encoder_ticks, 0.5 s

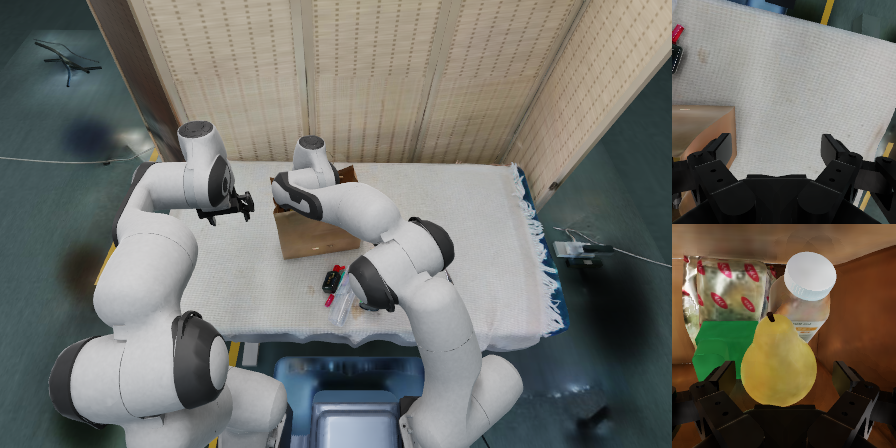R joints 36 41 -5 -83 15 128 145, 615 163 137, -1 16 -99, -23 96 16, 85. L joints -10 -19 18 -133 7 114 127, 443 326 330, -1 0 -100, -22 98 1, 79. Camera -131 27 1205, 55 1 -84, 4 -100 1
2457,2513,1987,1100,2213,3503,3699,85,1939,1829,2250,535,2122,3345,3491,79

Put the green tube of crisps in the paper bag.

2456,2484,1984,1109,2209,3464,3703,85,1939,1829,2250,535,2122,3345,3491,79
